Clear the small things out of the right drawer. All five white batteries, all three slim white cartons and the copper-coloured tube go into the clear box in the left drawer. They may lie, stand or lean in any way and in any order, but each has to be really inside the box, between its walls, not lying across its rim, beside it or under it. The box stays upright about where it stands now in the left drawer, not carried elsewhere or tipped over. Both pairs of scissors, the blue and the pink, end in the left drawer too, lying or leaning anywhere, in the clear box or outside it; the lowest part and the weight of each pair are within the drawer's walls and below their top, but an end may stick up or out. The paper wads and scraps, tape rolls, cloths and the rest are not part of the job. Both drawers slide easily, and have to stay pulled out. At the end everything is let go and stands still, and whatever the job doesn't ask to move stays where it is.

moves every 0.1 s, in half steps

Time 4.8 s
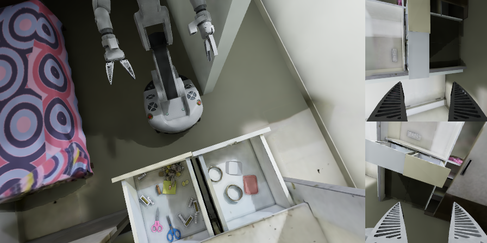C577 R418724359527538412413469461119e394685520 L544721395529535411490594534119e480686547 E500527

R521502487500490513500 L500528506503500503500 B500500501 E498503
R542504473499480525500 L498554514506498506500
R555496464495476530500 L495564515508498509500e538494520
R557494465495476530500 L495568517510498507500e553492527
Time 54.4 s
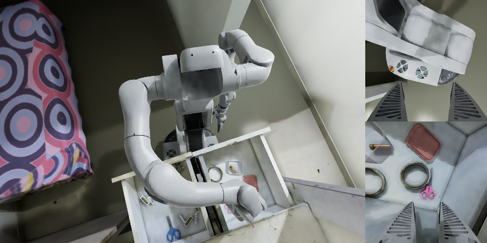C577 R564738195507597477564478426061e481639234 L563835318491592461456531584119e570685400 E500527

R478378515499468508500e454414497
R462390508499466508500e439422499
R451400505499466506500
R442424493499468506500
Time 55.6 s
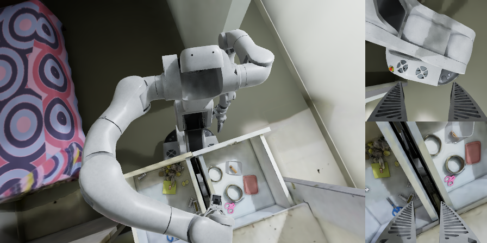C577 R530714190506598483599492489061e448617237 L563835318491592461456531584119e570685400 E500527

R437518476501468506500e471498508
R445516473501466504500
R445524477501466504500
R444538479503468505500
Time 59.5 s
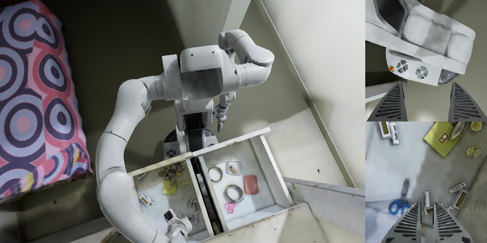C577 R501754174505599491579501561029e447641233 L563835318491592461456531584119e570685400 E500527

R502538500
R502530502
R502524502
R502520502e506500499
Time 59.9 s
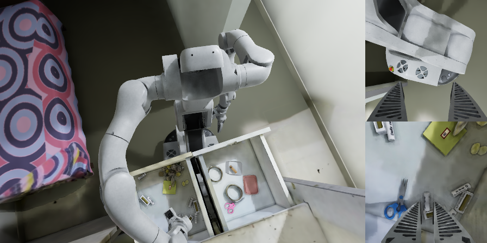C577 R501760174505600491579501561029e448644232 L563835318491592461456531584119e570685400 E500527

R500518502e504498499
R508510499
R506510501
R503514505
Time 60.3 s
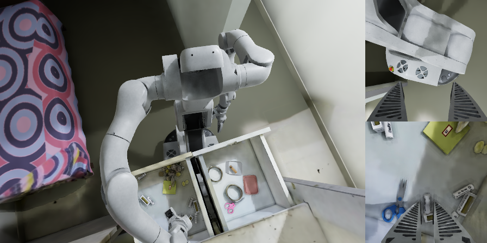C577 R501762174505599491579501561029e449644232 L563835318491592461456531584119e570685400 E500527

R501514504
R500512502
R500508502
R500504502
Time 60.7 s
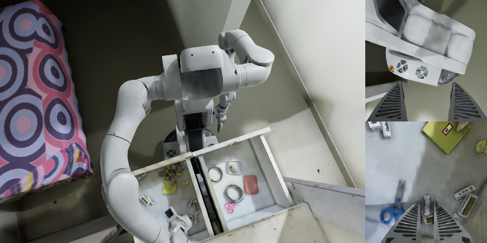C577 R501763174505599491579501561029e449645232 L563835318491592461456531584119e570685400 E500527

hold
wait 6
R500500500500500500470
R500500500500500500470
R500500500500500500489
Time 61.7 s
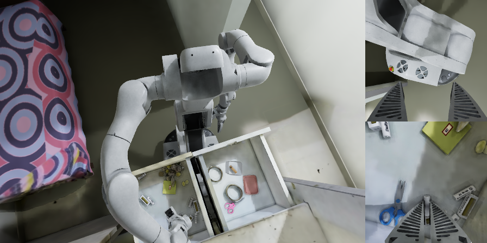C577 R501763174505599491579501561012e449645232 L563835318491592461456531584119e570685400 E500527

R500500500500500500489
R500500500500500500489
R500492500
R500482500
R503448507
R507420517
R528404531
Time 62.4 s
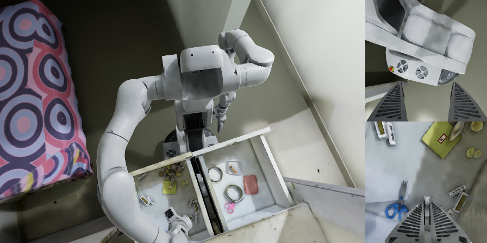C577 R502754177504600492579502561012e448639233 L563835318491592461456531584119e570685400 E500527

R544400543500500500490
R551400550500498500490
R551402552500496502490
R549408552
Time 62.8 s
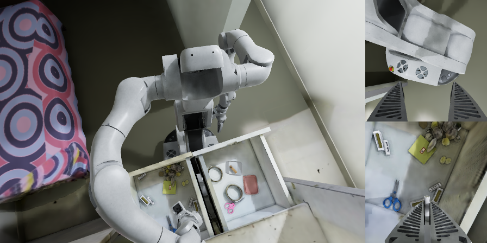C577 R512735187504600493579501561012e449626234 L563835318491592461456531584119e570685400 E500527

R547412552502496502490
R544428543
R537442538
R536452540502496502490
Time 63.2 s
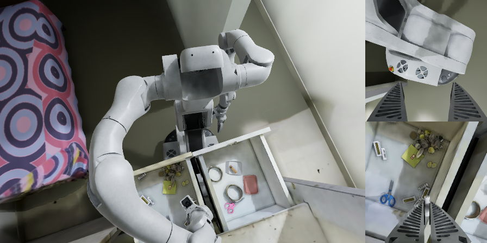C577 R519724195503600494578501562012e453617236 L563835318491592461456531584119e570685400 E500527

R541456539
R542464543
R546470543
R550482544502498502490
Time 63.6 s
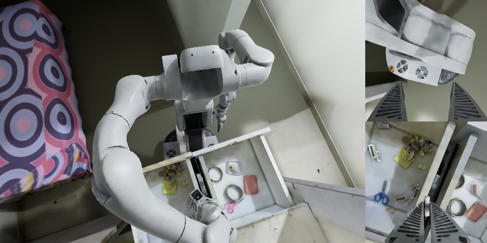C577 R529716205503600495578501563012e459609239 L563835318491592461456531584119e570685400 E500527

R550492544
R552502544
R552506546502498500490e534500501
R551508548e535508499
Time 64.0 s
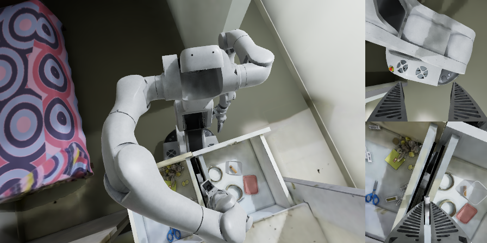C577 R539717213502600496577501564012e467608240 L563835318491592461456531584119e570685400 E500527

R555512549502498500490
R553516551502496500490
R555516551
R553518551504498501490
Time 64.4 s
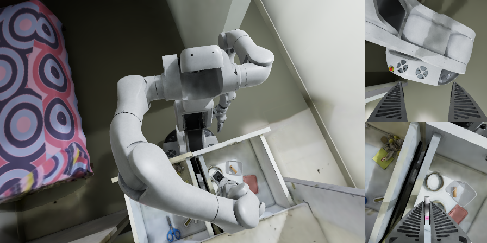C577 R548720221502600497576501565012e474609240 L563835318491592461456531584119e570685400 E500527

R553518553
R553518549502498500490
R555518551502498500490e544528501
R555520551504498501490e545536499
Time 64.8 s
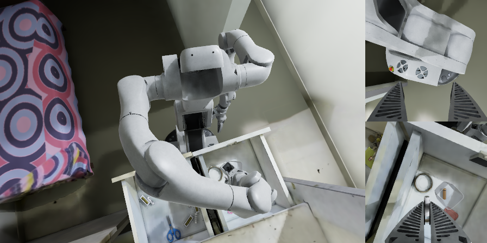C577 R559724231501600498575501566012e483612241 L563835318491592461456531584119e570685400 E500527

R551524550
R531514533
R530510531502498500490
R534510531e526534500
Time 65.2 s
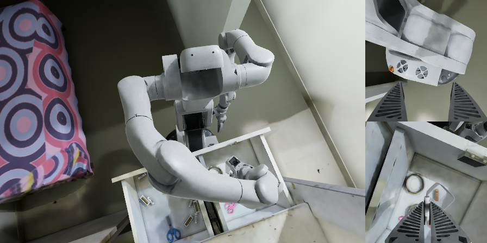C577 R566727237500600499575501566012e489617242 L563835318491592461456531584119e570685400 E500527

R533510533e525538498
R519510523
R514510514
R514512512502498500490
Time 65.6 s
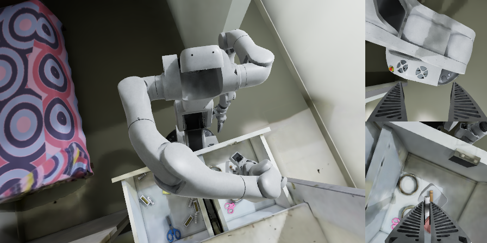C577 R569729240500600500575500566012e492621242 L563835318491592461456531584119e570685400 E500527

R514512512
R510510514
R506508511
R509506507e505520497
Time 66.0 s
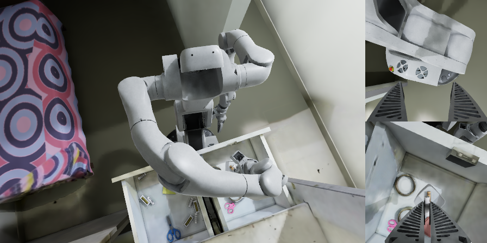C577 R571732242500600500574500567012e494623242 L563835318491592461456531584119e570685400 E500527

R509506505e505520497
R509508507
R507504505
R505502505
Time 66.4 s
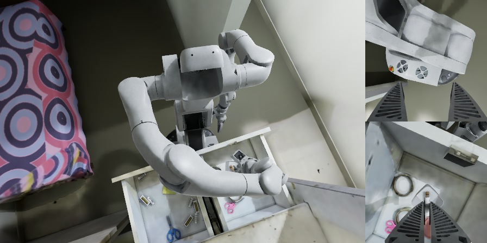C577 R572733243500600501574500567012e495626242 L563835318491592461456531584119e570685400 E500527

R504500503
hold
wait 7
R502526498500494500490
R504552499500488500490
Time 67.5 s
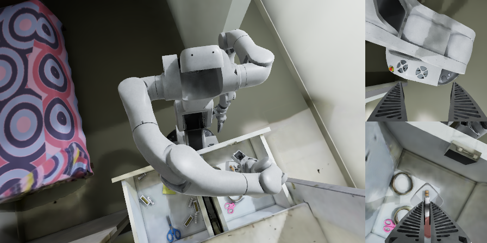C577 R574736242501600500572500569012e496628242 L563835318491592461456531584119e570685400 E500527

R499540504502490502490
R495538505e503544494
R496542501e497548491
R497544506
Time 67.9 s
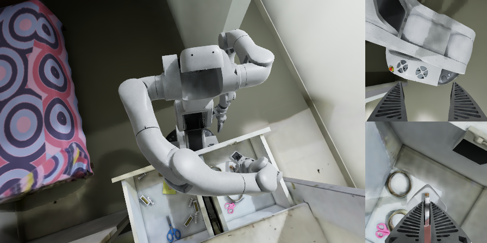C577 R573744243500600500570500572012e497636241 L563835318491592461456531584119e570685400 E500527

R497524504
R498520500
R496524497
R496524499e496528497
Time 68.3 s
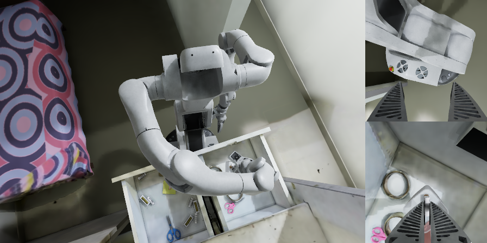C577 R573748243500600500570500571012e497639241 L563835318491592461456531584119e570685400 E500527

R498520500e495528495
R498516502
R498512500
R498510498
